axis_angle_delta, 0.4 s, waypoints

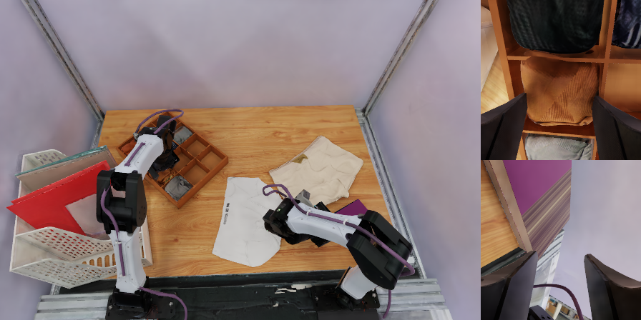R 172 -291 124, 34 -79 -50, 21 -46 86, 50. L 437 281 53, 21 35 -91, 70 -71 -11, 58. Camera -90 32 979, 52 -4 -85, -4 -100 2

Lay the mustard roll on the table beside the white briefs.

right rotation: 0.78 -0.62 -0.03 0.2; gripper: 5.0
left position: 1.9 -0.6 0.2; rotation: -0.33 -0.94 0.02 4.3; gripper: 4.8
